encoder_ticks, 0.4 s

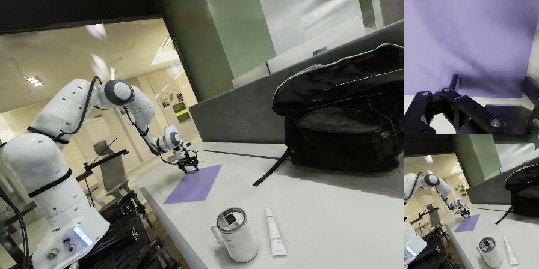R joints 15 54 12 -103 -30 156 14, 550 286 2, 5 -4 -100, -57 82 -6, 88. Camera 191 -698 419, 47 86 -19, 77 -51 -38
2221,2662,2182,876,1710,3818,2205,88

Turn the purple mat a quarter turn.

2205,2679,2175,899,1726,3800,2202,88
